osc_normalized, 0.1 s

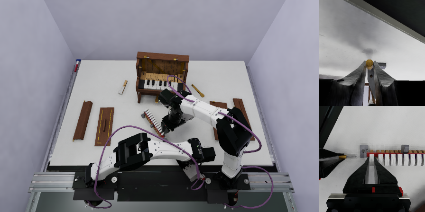R 216 -19 90, -9 12 -99, 82 57 -1, 9. L 136 -73 26, 24 13 -96, -57 82 -3, 11. Camera -159 19 971, 51 -1 -86, 1 -100 1

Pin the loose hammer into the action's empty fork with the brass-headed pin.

[0.000, 0.000, 0.000, 0.000, 0.000, 0.000, 1.00, -0.002, -0.001, 0.003, -0.009, 0.001, 0.000, 1.00]
